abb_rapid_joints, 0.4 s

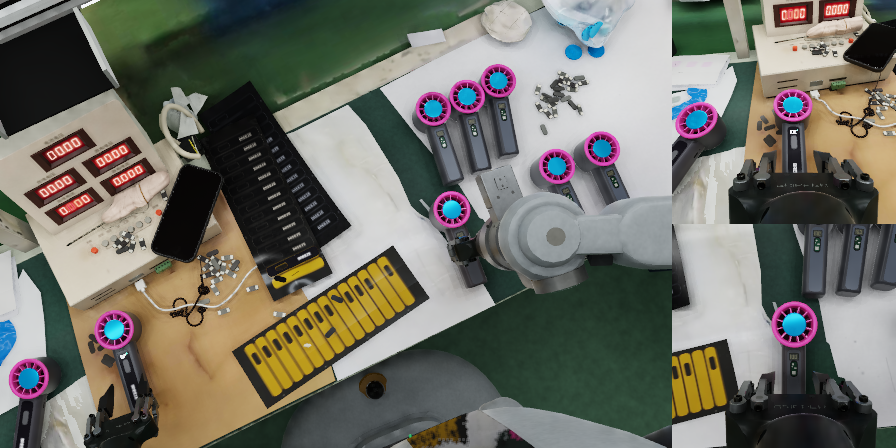R joints -27 30 -47 131 128 -18 79, 286 -189 62, 19 -1 -98, -4 -100 0, 45. L joints 141 -43 -53 -130 -55 18 -17, 278 361 63, 67 -3 -74, -3 -100 1, 46. Camera 173 73 1010, 22 -9 -97, -37 -93 0
T_ROB_R: MoveAbsJ [-27.1,29.7,-46.8,131.1,127.6,-17.6,79.2], vmax, fine, tool0;
T_ROB_R: g_MoveTo 44.6;
T_ROB_L: MoveAbsJ [141.0,-43.0,-53.1,-130.2,-55.2,17.9,-16.9], vmax, fine, tool0;
T_ROB_L: g_MoveTo 45.5;

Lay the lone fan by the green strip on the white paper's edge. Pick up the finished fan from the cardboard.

T_ROB_R: MoveAbsJ [-26.0,31.1,-51.2,126.4,125.3,-17.1,75.0], vmax, fine, tool0;
T_ROB_R: g_MoveTo 20.7;
T_ROB_L: MoveAbsJ [134.8,-41.6,-45.9,-125.9,-54.2,16.8,-18.9], vmax, fine, tool0;
T_ROB_L: g_MoveTo 19.9;
